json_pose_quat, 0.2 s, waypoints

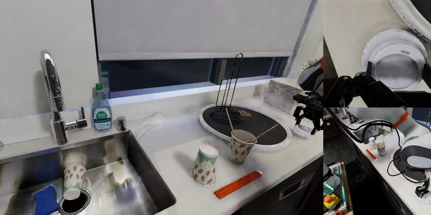R 525 -404 40, 3 0 -100, 100 -8 3, 74. Camera 134 551 446, 84 -36 -41, -37 -93 6
{"arm": {"position": [0.525, -0.404, 0.040], "rotation": [0.010, 0.736, 0.677, 0.011], "gripper": 0.074}}

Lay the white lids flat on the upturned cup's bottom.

{"arm": {"position": [0.514, -0.401, 0.054], "rotation": [-0.001, 0.736, 0.677, 0.002], "gripper": 0.034}}
